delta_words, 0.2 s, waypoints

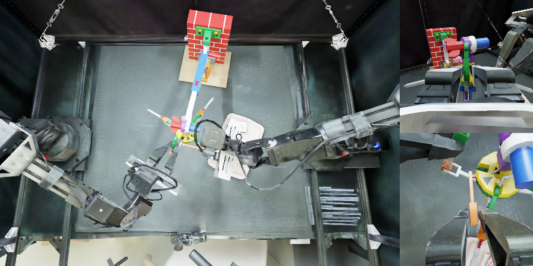R 13 661 114, -70 69 17, 23 0 97, 7. L -63 634 117, 51 10 85, 86 1 -52, 7. Camera 877, 1 97 23, 100 -1 0

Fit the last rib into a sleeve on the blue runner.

R right 0 tipaway 0 close 7 L left 4 down 7 near 1 tipaway 0 close 7
